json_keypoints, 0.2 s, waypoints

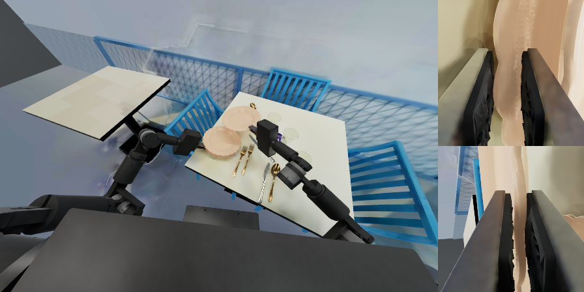R 615 -120 125, 82 47 -33, -24 -25 -94, 4. L 542 130 21, 32 -70 -64, 27 -58 77, 11. Base. Head 6 54. Camera 152 8 609, 56 6 -82, 10 -99 0
{"right": {"points": [516.7, -176.6, 165.0, 617.8, -117.2, 136.8, 612.0, -123.2, 113.9]}, "left": {"points": [503.5, 214.1, 97.3, 546.5, 121.3, 32.7, 538.3, 139.0, 9.0]}, "base": [0.0, 0.0, 0.000], "head": [0.100, 0.950]}

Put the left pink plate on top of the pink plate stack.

{"right": {"points": [467.4, -135.6, 146.7, 560.5, -66.8, 113.5, 555.3, -71.7, 94.9]}, "left": {"points": [503.5, 214.2, 97.1, 545.1, 124.5, 28.3, 539.7, 136.1, 12.9]}, "head": [0.100, 0.947]}
